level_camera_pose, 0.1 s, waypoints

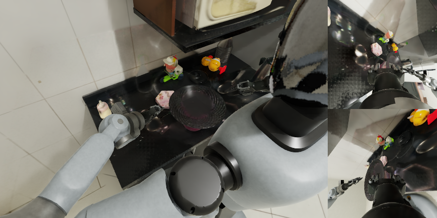R 331 620 624, -81 54 23, 59 77 26, 44. L -18 616 498, 46 54 70, 63 -76 17, 45. Camera 811, 0 77 64, 100 0 0
R583655406419554523559577526044 L496654374546554570563424517045

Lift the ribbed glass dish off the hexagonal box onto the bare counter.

R583656401418554521558579522041 L504655373550554568559421518040
